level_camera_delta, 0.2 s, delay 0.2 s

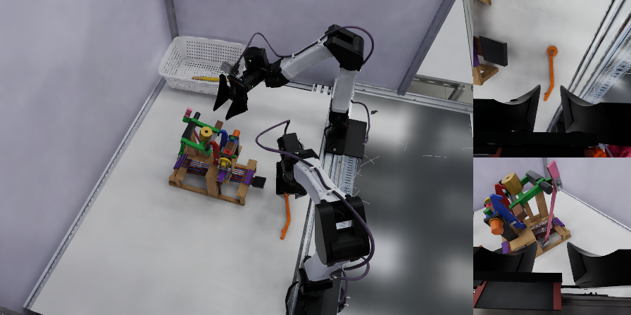R -55 890 814, -73 13 -67, -66 12 74, 60. L 162 990 547, 4 95 31, 100 -4 -4, 39. Camera 1074, -1 82 57, 100 1 0

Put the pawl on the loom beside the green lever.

R500500500500500500499 L501521510503495504501
